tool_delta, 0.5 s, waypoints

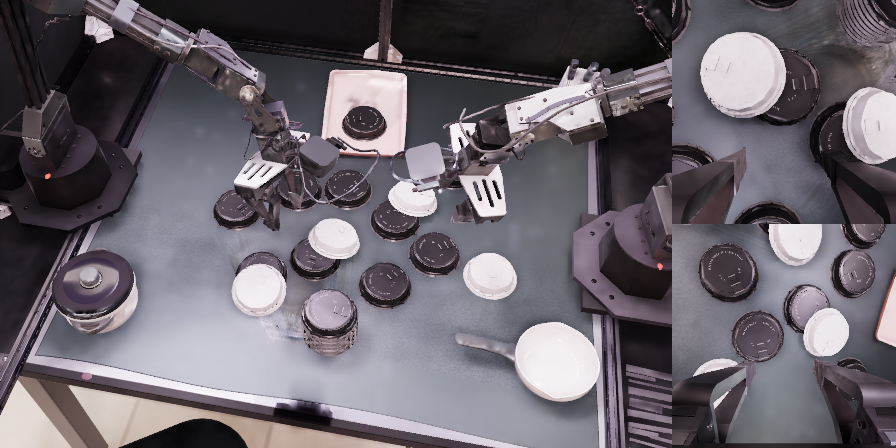R 171 865 697, -30 94 17, -22 -24 95, 54. L -80 908 711, 16 95 -26, -50 -15 -85, 53. Camera 982, 0 80 60, 100 0 0

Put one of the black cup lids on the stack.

R547406527465518558500 L599505520486537486501
